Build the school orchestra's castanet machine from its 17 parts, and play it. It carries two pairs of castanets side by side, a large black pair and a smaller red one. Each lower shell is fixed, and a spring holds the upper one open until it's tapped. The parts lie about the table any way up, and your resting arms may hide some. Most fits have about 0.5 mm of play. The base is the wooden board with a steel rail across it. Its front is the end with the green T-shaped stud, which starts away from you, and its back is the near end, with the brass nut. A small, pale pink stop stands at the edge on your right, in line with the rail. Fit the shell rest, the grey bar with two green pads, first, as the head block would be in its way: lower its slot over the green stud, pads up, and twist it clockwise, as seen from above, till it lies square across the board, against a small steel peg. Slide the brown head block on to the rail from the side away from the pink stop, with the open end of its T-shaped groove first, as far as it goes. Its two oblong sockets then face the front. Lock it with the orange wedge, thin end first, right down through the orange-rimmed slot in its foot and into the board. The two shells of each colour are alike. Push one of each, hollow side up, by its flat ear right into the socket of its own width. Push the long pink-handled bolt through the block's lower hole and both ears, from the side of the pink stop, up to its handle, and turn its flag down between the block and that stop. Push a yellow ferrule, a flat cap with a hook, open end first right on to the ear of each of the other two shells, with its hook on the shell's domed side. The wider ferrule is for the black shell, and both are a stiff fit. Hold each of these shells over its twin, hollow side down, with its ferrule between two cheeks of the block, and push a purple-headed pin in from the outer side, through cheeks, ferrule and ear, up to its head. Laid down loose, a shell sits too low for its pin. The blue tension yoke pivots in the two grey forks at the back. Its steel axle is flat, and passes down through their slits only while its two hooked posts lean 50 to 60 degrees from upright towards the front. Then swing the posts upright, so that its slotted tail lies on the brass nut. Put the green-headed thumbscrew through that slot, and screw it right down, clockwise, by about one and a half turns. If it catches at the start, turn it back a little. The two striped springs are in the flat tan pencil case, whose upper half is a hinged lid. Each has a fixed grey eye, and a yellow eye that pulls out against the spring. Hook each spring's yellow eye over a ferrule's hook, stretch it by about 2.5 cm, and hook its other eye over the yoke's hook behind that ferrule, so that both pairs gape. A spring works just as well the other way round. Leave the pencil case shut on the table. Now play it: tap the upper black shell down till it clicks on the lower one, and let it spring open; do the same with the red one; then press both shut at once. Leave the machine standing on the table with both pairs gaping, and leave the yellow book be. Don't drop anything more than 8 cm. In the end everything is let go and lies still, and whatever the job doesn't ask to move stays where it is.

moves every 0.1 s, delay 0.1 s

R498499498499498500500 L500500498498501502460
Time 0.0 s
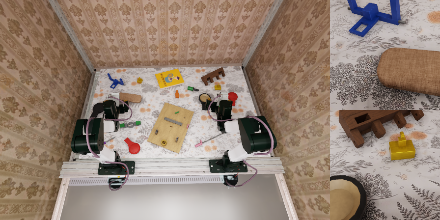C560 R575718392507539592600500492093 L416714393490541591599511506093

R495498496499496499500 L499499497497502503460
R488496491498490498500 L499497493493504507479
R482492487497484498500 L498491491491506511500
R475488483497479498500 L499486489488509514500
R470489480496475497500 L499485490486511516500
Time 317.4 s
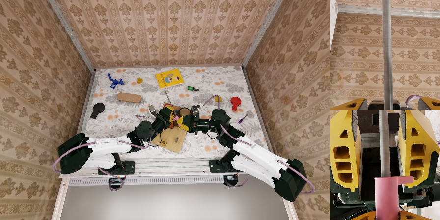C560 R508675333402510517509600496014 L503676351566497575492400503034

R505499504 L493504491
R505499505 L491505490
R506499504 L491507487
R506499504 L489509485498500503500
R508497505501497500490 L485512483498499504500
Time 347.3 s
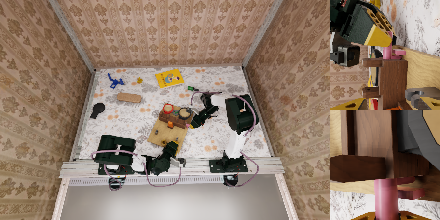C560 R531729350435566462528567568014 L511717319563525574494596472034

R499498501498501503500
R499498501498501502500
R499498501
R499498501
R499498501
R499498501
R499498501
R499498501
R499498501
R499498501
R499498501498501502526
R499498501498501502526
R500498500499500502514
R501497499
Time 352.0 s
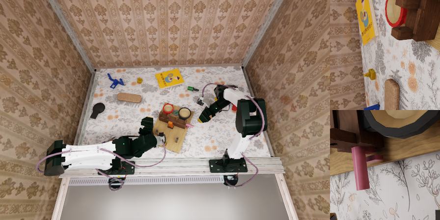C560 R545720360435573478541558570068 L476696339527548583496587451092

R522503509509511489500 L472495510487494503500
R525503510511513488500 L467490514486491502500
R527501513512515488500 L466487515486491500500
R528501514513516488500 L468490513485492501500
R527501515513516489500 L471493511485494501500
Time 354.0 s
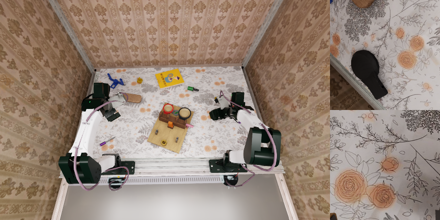C560 R571722371466583545590515540068 L419689368486587547552547429092

R530487523519521494500 L482504514492493488500
R532484525521522495500 L480505514491491487500
R530485522520520495500 L484503514492493488500
R529485526520520495500 L482506515492490487500
R528485531520520495500 L482508514492488485500
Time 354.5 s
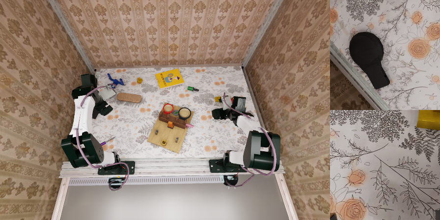C560 R577723374478577559596509525068 L406690374487592537566536434092

R525485528518517495500 L486506512494490486500
R522491530515515496500 L482509513494488485500
R519496532513514496500 L482510514493487483500
R516496528512512496500 L485508514495489485500
R515491525512510496500 L483513514494487484500
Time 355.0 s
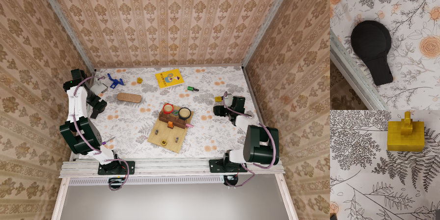C560 R581725381487572568599506513068 L394693380492595530580524445092

R513485525513509496500 L483514514494486483500
R512485522512508496500 L487511513496488484500
R511485519511507496500 L485518513496486484500
R511481517511507496500 L486522513495486483500
R511480516511507496500 L490518513496489485500
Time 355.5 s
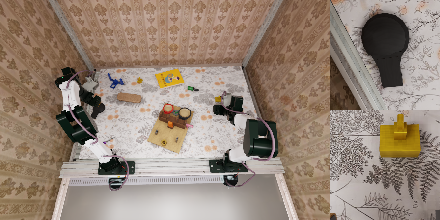C560 R582728384489571569599506510068 L384697385497597525591513460092

R510481515510506497500 L494525510496490486500
R510482515510506497500 L500526507496492488500
R510482515510506497500 L501525509497493489500
R511482515510506496500 L502526509497494491500
R511482515510506496500 L503523509498496493500
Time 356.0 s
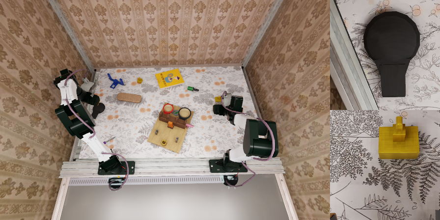C560 R582727385489571570599506510068 L379706388503598519596503471092

R510482515510506496500 L504519509499497495500
R510482515510506496500 L505520507499498495500
R510481515510506496500 L506522505497499495500
R510482515510506497500 L506523503496499495500
R510481515510506497500 L506524501495499495500
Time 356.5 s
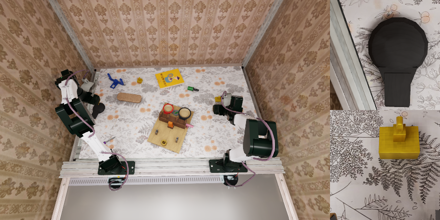C560 R582727385489571570599506510068 L377708390502598520597503474092

R510482515510506497500 L507524500495500495500
R511482515510506496500 L507525500495500495500
R511482515510506496500 L508523499495500495500
R511481515510506496500 L508521499496500496500
R510481515510506496500 L508518499496500496500
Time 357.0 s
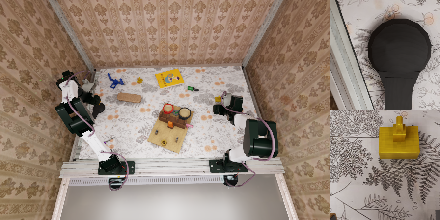C560 R582727385489571570599506510068 L377711391503598520597502475092

R510482515510506496500 L508516499496501496500
R510482515510506496500 L507514499496501496500
R510481515510506497500 L507514499496501496500
R511481515510506497500 L507514499496501496500
R511482515510506497500 L507514499496501496500
R511481515510506496500 L507514499496501496500
R511482515510506496500 L506513499497500496500
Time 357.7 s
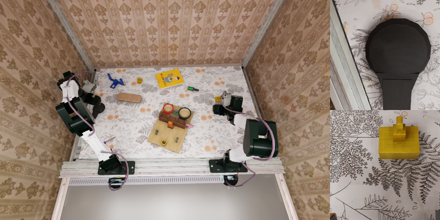C560 R582727385489571569599506510068 L377713391503598519597501475092

R511482515510506496500 L505508499498500497500
R511481515510506496500 L504503499
R511481515510506497500 L504501499
R511482515510505497500 L504501500
R511481515510505496500 L504501500
R511482515510506496500 L504501500
R510482515510506496500 L503501500
R511482515510506496500 L503501500
R511482514510506496500 L503501500
R511482514510506497500 L503501500
R510481515510505497500 L503501500
R511482515510506496500 L503501500
R511482515510506496500 L503501500
R511482515510506496500 L503501500
R511481515510506496500 L503501500
